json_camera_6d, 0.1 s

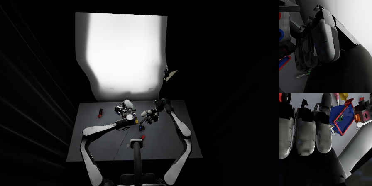R 21 222 1031, -97 16 -21, 5 -67 -74, 89, tips 24 135 75, 30 18 84, 25 75 10, 40 75 -2, 55 74 -17. L -154 161 1136, -18 54 82, 14 -81 57, 39, tips 34 -106 71, 34 -40 73, 16 -73 11, 30 -72 -4, 44 -72 -18. Camera 1192, 3 -62 -79
{"right": {"position": [0.021, 0.222, 1.031], "rotation": [0.256, 0.728, -0.636, 0.055, -0.668, -0.742], "gripper": 0.089, "thumb": [0.024, 0.135, 0.075], "index": [0.030, 0.018, 0.084], "middle": [0.025, 0.075, 0.010], "ring": [0.040, 0.075, -0.002], "little": [0.055, 0.074, -0.017]}, "left": {"position": [-0.154, 0.161, 1.136], "rotation": [-0.973, -0.221, -0.071, 0.143, -0.809, 0.570], "gripper": 0.039, "thumb": [0.034, -0.106, 0.071], "index": [0.034, -0.040, 0.073], "middle": [0.016, -0.073, 0.011], "ring": [0.030, -0.072, -0.004], "little": [0.044, -0.072, -0.018]}}

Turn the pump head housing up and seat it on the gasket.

{"right": {"position": [0.022, 0.222, 1.031], "rotation": [0.256, 0.728, -0.636, 0.054, -0.667, -0.743], "gripper": 0.095, "thumb": [0.024, 0.135, 0.075], "index": [0.030, 0.018, 0.084], "middle": [0.025, 0.075, 0.010], "ring": [0.040, 0.075, -0.002], "little": [0.055, 0.074, -0.017]}, "left": {"position": [-0.139, 0.162, 1.134], "rotation": [-0.997, -0.073, -0.009, 0.055, -0.816, 0.575], "gripper": 0.000, "thumb": [0.034, -0.106, 0.071], "index": [0.034, -0.040, 0.073], "middle": [0.016, -0.073, 0.011], "ring": [0.030, -0.072, -0.004], "little": [0.044, -0.072, -0.018]}}
